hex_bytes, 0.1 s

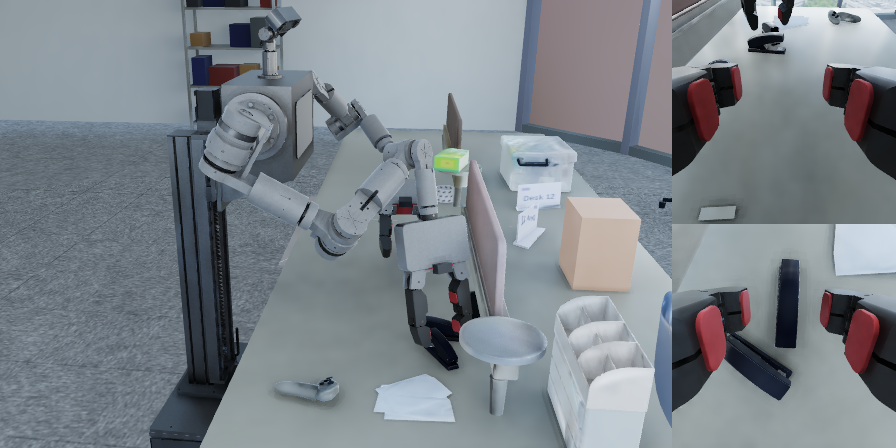R 260 809 1426, 12 96 -26, -91 0 -41, 96. L 215 750 1830, -1 45 -89, -100 5 4, 106. Base. Head -7 49. Camera 868, 0 34 94, 100 0 0

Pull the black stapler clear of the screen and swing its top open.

7FE80985E80080080034B800800800800800800000800800800800800
